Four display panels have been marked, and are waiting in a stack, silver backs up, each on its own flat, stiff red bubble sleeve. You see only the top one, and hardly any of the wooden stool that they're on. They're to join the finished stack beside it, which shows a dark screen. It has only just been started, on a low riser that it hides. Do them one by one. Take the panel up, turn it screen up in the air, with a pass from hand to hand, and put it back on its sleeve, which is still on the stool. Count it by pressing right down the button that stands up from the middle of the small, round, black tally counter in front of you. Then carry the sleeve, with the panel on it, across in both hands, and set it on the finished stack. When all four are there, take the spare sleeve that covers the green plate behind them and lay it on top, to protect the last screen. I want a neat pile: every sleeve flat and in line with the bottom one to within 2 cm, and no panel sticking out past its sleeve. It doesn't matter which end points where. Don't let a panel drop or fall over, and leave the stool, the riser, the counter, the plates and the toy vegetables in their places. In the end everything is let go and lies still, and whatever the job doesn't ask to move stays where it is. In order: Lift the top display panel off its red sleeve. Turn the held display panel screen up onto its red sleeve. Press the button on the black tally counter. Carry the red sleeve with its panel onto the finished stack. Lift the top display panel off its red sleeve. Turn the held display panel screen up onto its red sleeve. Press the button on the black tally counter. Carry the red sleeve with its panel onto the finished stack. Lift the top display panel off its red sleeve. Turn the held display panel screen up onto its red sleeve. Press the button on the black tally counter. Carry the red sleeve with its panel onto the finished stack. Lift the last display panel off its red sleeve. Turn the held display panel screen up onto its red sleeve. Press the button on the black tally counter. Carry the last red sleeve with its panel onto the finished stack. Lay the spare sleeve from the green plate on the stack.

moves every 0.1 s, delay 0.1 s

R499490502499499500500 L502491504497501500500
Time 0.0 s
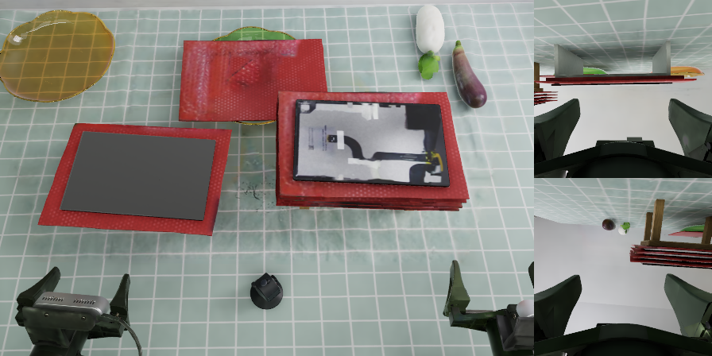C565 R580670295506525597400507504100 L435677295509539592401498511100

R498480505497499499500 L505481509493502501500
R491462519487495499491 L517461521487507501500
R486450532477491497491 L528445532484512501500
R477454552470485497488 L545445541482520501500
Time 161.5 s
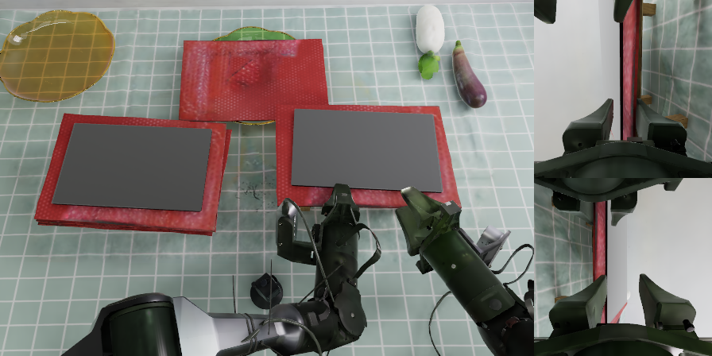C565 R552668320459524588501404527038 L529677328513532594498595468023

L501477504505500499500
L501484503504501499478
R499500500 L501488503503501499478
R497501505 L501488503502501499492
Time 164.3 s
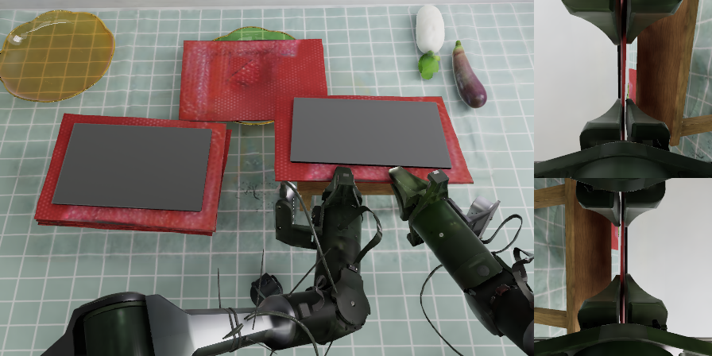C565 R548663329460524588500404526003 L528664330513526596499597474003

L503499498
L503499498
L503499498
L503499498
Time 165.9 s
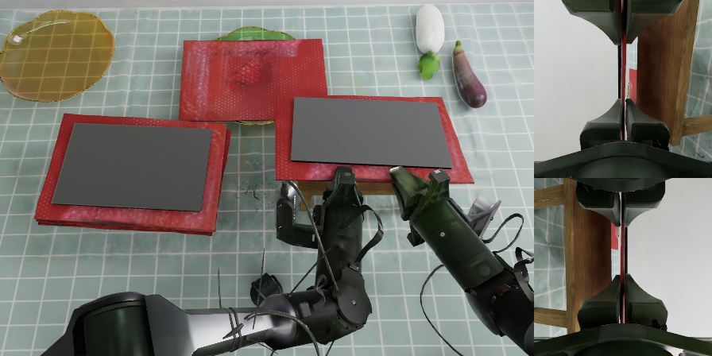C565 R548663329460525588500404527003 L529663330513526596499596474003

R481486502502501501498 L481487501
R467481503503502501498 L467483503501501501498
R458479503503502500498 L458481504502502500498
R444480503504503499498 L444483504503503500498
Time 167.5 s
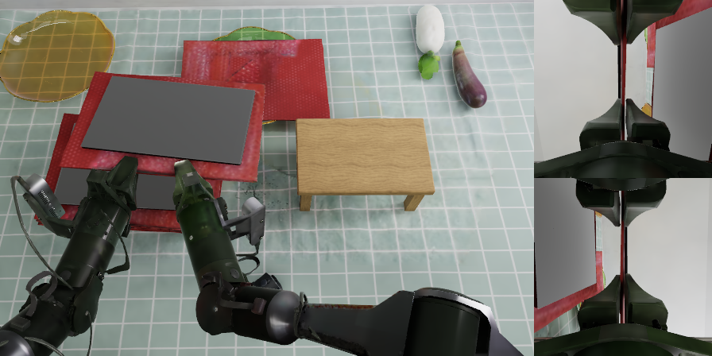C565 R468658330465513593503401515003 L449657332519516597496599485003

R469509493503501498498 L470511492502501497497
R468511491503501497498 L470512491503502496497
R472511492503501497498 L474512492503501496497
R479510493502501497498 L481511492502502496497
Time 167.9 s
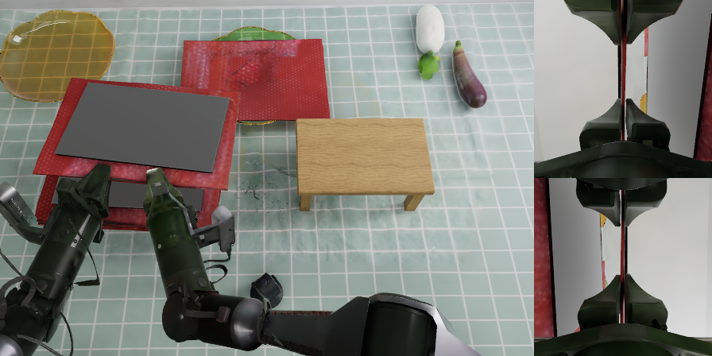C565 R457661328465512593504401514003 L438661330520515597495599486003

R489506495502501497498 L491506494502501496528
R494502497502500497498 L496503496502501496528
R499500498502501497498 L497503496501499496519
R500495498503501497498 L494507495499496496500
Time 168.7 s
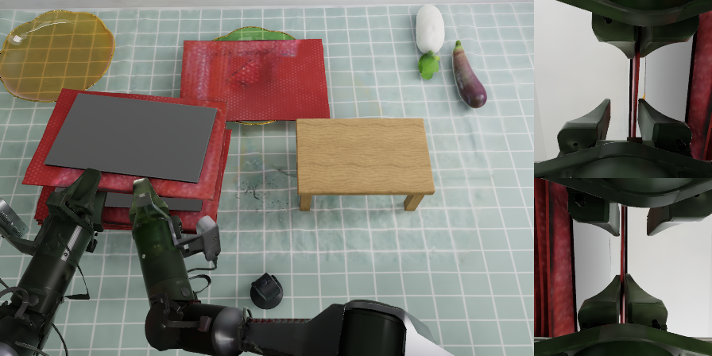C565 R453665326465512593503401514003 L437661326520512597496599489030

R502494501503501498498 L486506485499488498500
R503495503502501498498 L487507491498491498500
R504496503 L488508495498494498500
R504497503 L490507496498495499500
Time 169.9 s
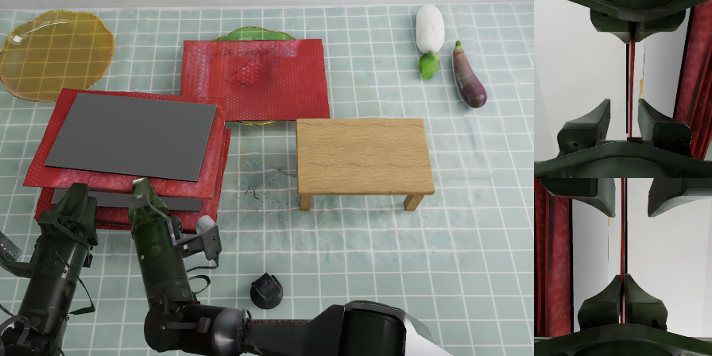C565 R453664326466511593500401512003 L433661322508511599499599489030

hold
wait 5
R499499498 L501494501
R500499497 L501486502
R500500492498500501498 L501472505
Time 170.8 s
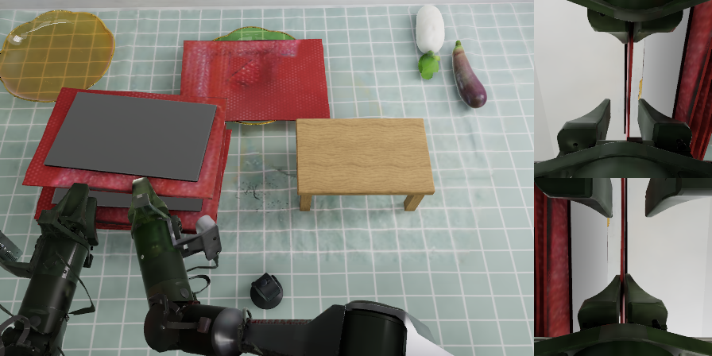C565 R453664326466511593501401512003 L433661322508512599499599488030

R500501487496500501498 L501458507500499500500
R500509485494500500498 L501460506
R500517485494500499498 L501467505
R500520490495500498525 L500481503
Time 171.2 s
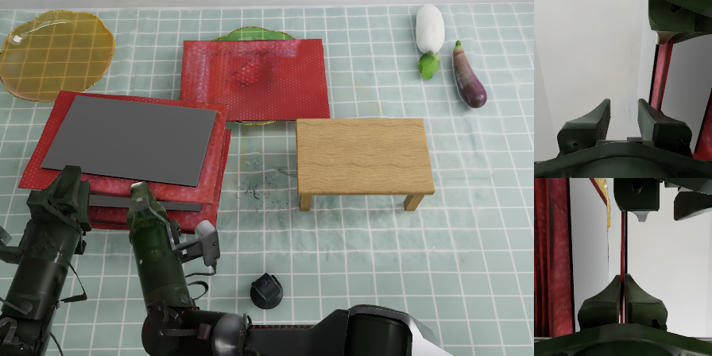C565 R453663323466514593503401515003 L433651324508512599500599488030

R501519496497501498525 L500489501
R500517499495499499517 L500493500
R500518500492498500500 L500493499
R499522499485493501500 L500492499
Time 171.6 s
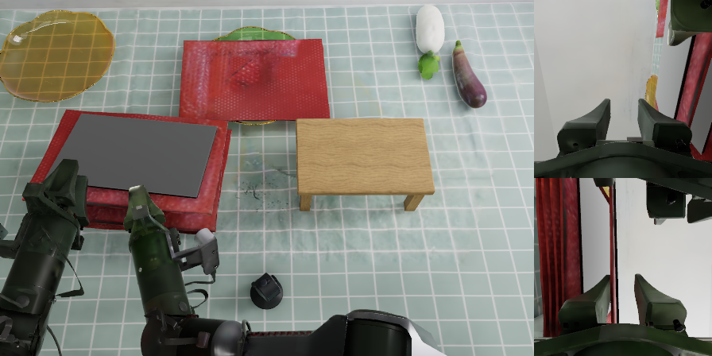C565 R453664321466515593503402517027 L433649325507514599500599486030

R498524499479489503500 L500492499
R498525500475488504500 L500494500
R498525500475488504500 L500497500
R498524496480491502500
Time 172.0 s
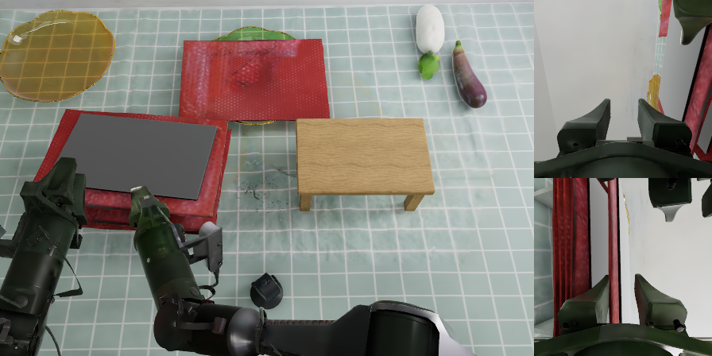C565 R453666321456529585505406534027 L433647325507512599500599488030

R497522493486494501500
R497520488491497500500
R495518483493498499500
R494514479494498499500
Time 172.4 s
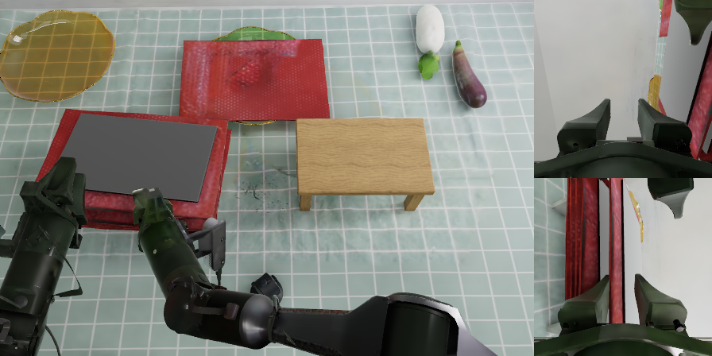C565 R453669321451536579506411545027 L433647324507512599500599488030

R493510476495498499500
R498496481498493496500
R503484488500488494500
R518474508504481490500
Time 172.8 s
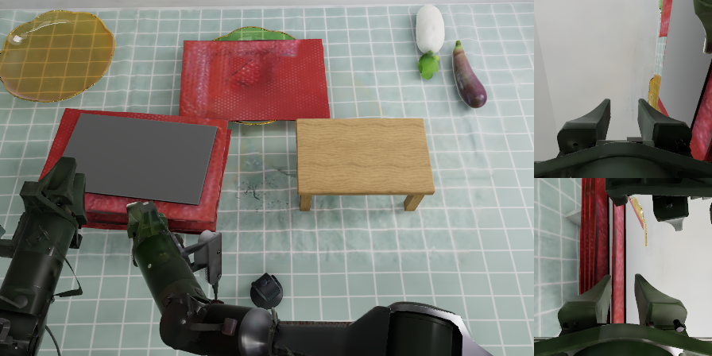C565 R451666315449537577504411546027 L433647324507512599500599488030

R532473527506476486500
R546484546507479484500
R552492553507482483500
R554503555506486484505
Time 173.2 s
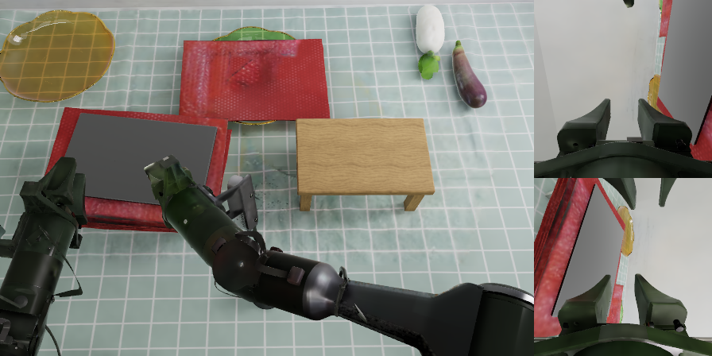C565 R463652326439537570487408537027 L433647324507512599500599488030

R555510556505489484505
R555516556504491485500
R555520555503492485500
R555524555502492486500
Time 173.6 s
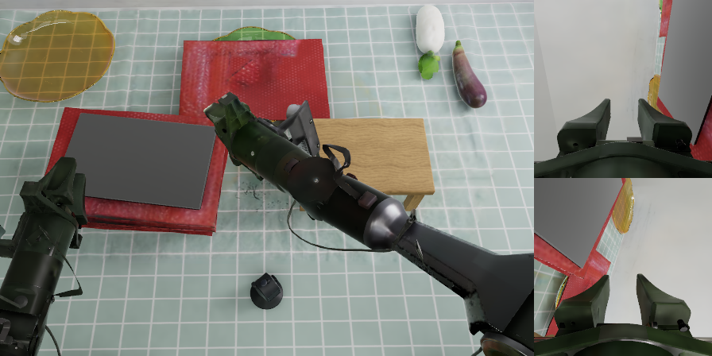C565 R484650348440539569470408526032 L433647324507512599500599488030

R554526557501492487500
R552532557500491488505
R551537557499491490505
R550543555499488489500
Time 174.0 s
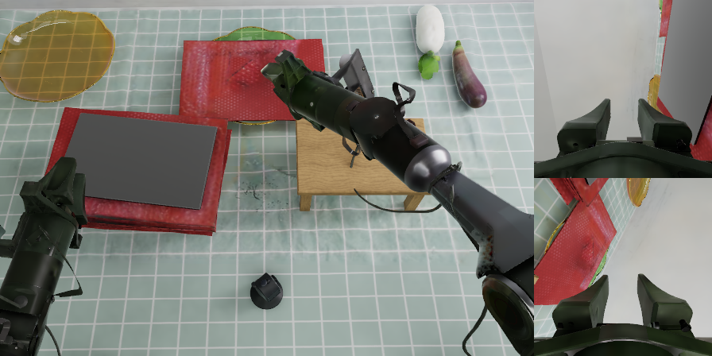C565 R505654369443544569456412519035 L433647324507512599500599488030

R549546554500487490500
R547553550500484490500
R545558547500482490500
R535562537500482492500
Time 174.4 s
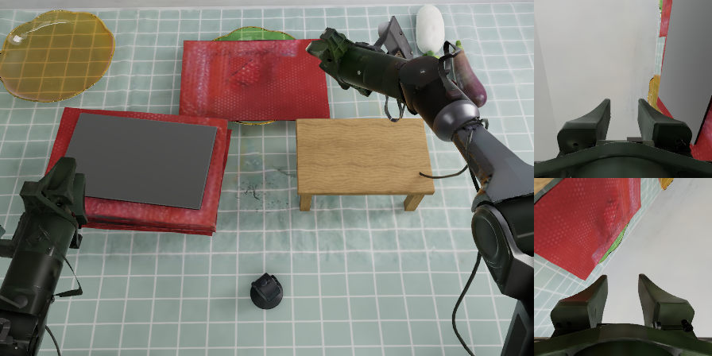C565 R523665389442548565444418511036 L433647324507512599500599488030

R526563527499483494500
R511558512498488498500
R501552502497491500500
R495542496497494502500
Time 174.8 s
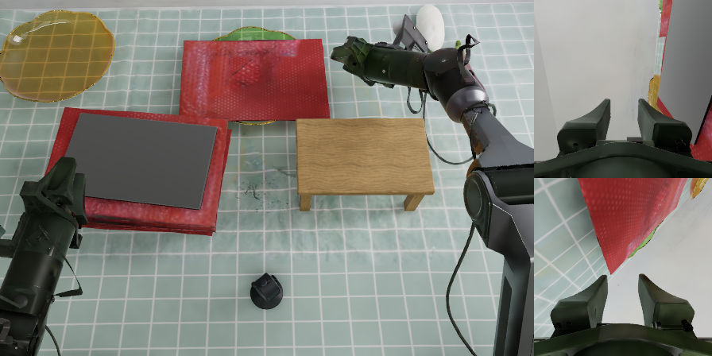C565 R534683399439553558435424501036 L433647324507512599500599488030

R493532495497496504500
R494521495497497505500
R495516495496498504500
R496514494496498504500
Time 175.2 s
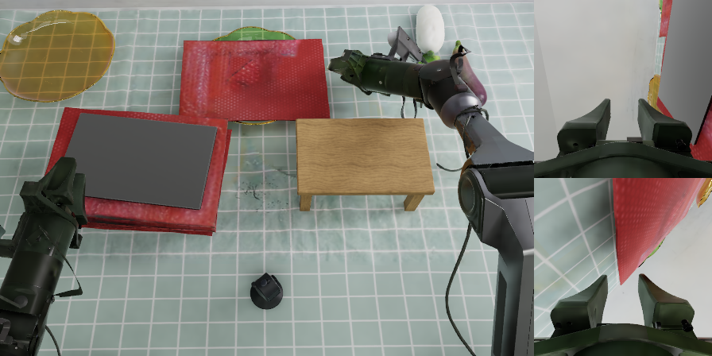C565 R534689399438553557434425498036 L433647324507512599500599488030

R496514494495498504500
R496514494495498504500
R496514494495499504500
R497511495496499504500
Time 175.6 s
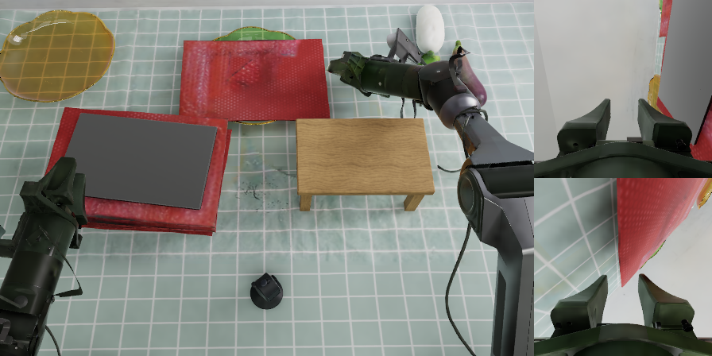C565 R533691399437553556435424498036 L433647324507512599500599488030

R498506496498499503500
R499503497
hold
hold
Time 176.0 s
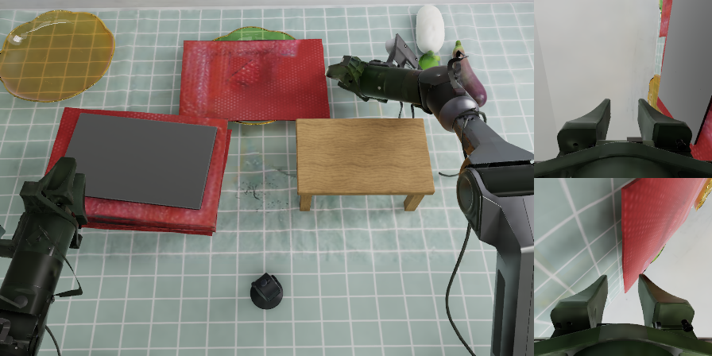C565 R533692398435553555437422500036 L433647324507512599500599488030

hold
hold
R497501502500500500506
R494502503500500500506
R487503506
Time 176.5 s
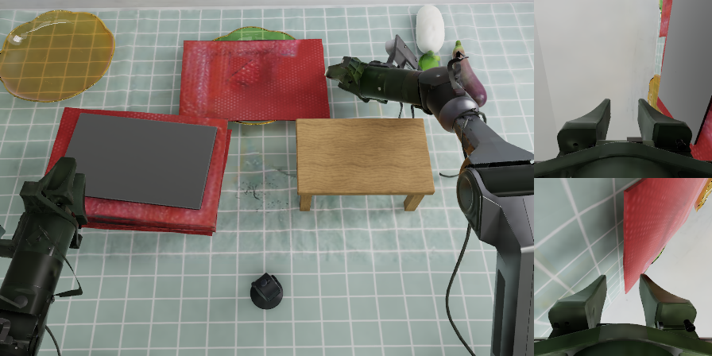C565 R533693398435553554437422500040 L433647324507512599500599488030

R480503509
R477503510
R476504510
R479504510
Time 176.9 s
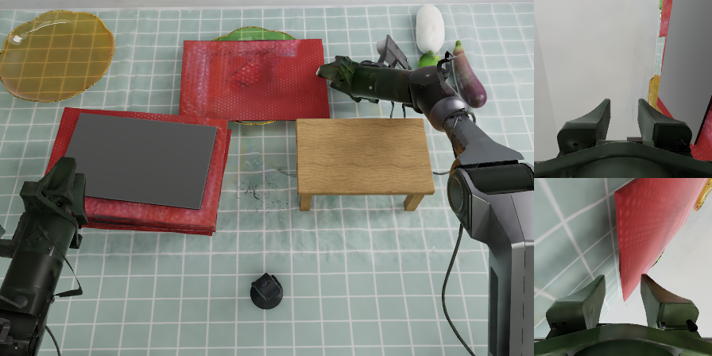C565 R528695400433552553439421500041 L433647324507512599500599488030

R483504510
R488500508
R493497507501502500500
R498489505501502504500
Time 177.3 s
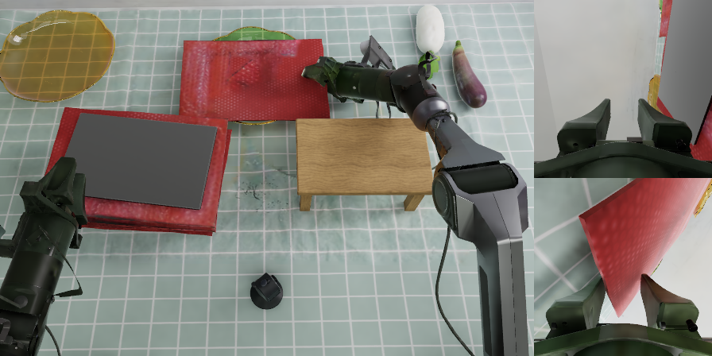C565 R522697401433553552439421500041 L433647324507512599500599488030

R500483505502501507500
R500476504502501511492
R502471503502500514492
R501468501501500516491
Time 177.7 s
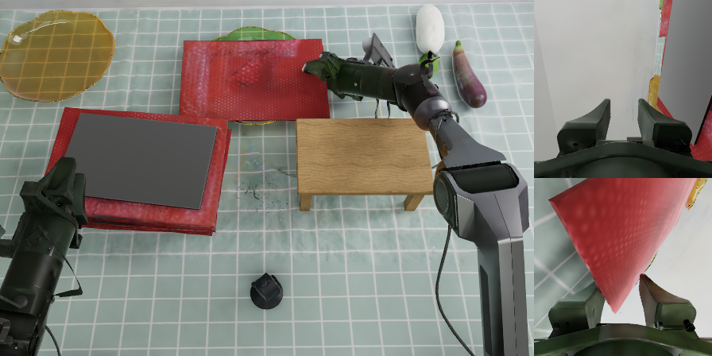C565 R522694402430547554445417501037 L433647324507512599500599488030

R499467500501500516495
R498466500501500516493
R496465499502499516495
R496469499502499513495
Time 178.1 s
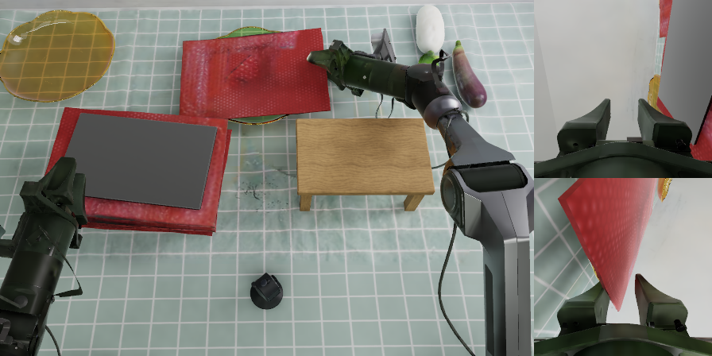C565 R522686402423534554461408502027 L433647324507512599500599488030

R497473499502499511500
R498481499502499507476
R498486499502499504477
R499490499501500501491
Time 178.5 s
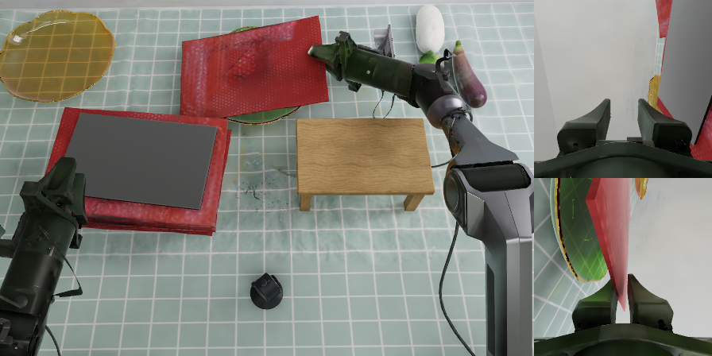C565 R521680403420525554471404501007 L433647324507512599500599488030

R499493500
R500487501
R500481502
R499462502501504496498
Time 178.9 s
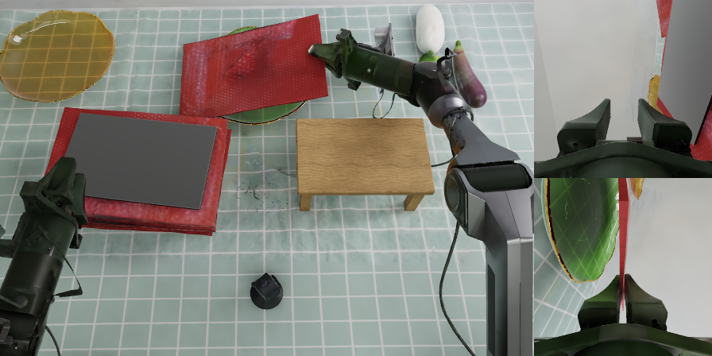C565 R521678402419524554473404502003 L433647324507512599500599488030

R498444502501507493498
R491428496501513490498
R485422489500518489498
R473428475501519491498
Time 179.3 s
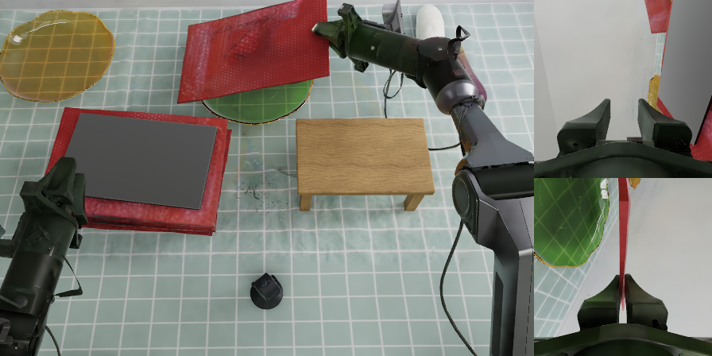C565 R521662402426530561466406505003 L433647324507512599500599488030

R467437466501520493498
R462452458503518496498
R459461453505516499498
R457472447507510502498
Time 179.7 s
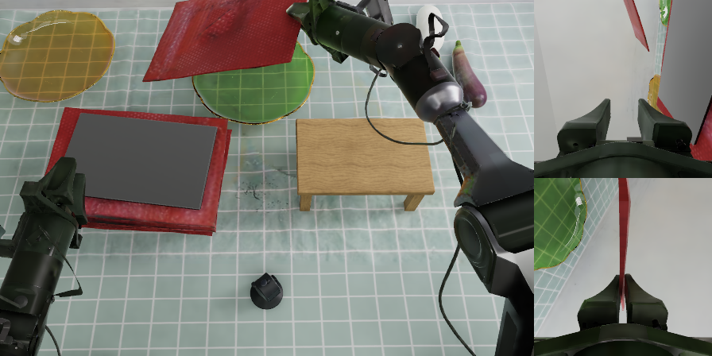C565 R509643390441536572459409512003 L433647324507512599500599488030

R455478444509506505498
R454487441510501508498
R463492450509501507498
R471493461508497508498
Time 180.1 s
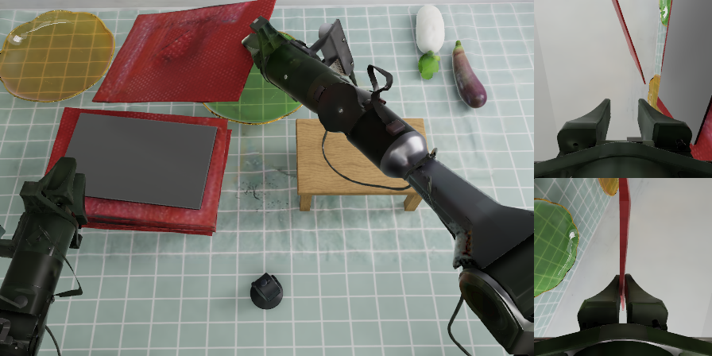C565 R492640370444531576463408510003 L433647324507512599500599488030

R471500458508492510498
R464506449507487513498
R461516442504482515498
R461521441501479515498
